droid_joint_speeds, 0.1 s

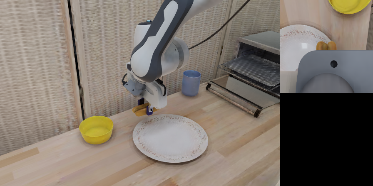R joints 14 18 -1 -137 3 155 -34, 492 114 101, 1 2 -100, 100 -4 1, 45. Camera -91 517 566, 73 -47 -50, -54 -84 1

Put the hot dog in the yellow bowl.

[0.09, 0.09, 0.03, 0.17, -0.02, -0.09, 0.10, 0.50]
